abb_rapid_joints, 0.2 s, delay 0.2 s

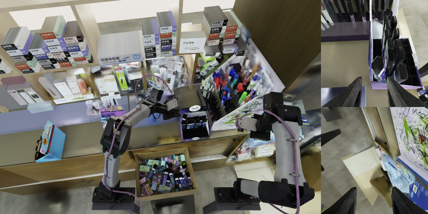R joints -11 75 89 -92 0 -86, 222 -351 283, 21 -4 -98, 95 -24 21, 40. L joints -27 121 90 -19 44 40, 414 -31 152, 10 -83 -55, -99 -11 -2, 29. Camera -133 43 1016, 56 3 -83, 0 -100 -3
T_ROB_R: MoveAbsJ [-10.8,75.1,88.9,-91.7,-0.3,-86.3], vmax, fine, tool0;
T_ROB_R: g_MoveTo 40.2;
T_ROB_L: MoveAbsJ [-27.0,120.7,90.1,-18.6,43.8,40.1], vmax, fine, tool0;
T_ROB_L: g_MoveTo 29.4;

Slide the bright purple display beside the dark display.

T_ROB_R: g_MoveTo 40.0;
T_ROB_L: MoveAbsJ [-20.4,115.4,93.7,-41.0,42.1,53.4], vmax, fine, tool0;
T_ROB_L: g_MoveTo 34.3;
